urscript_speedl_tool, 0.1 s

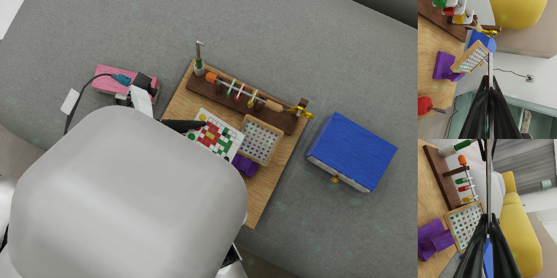R 24 865 95, 15 12 98, 31 -95 7, 4. L -20 856 166, 93 32 18, 31 -95 8, 4. Camera 1007, 0 99 16, 100 0 0

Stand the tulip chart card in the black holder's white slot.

speedl(in_tool([0.000, 0.000, 0.000, 0.00, 0.00, 0.00]), a=5) # right
rq_move(149) # right
speedl(in_tool([0.000, 0.000, 0.000, 0.00, 0.00, 0.00]), a=5) # left
rq_move(255) # left
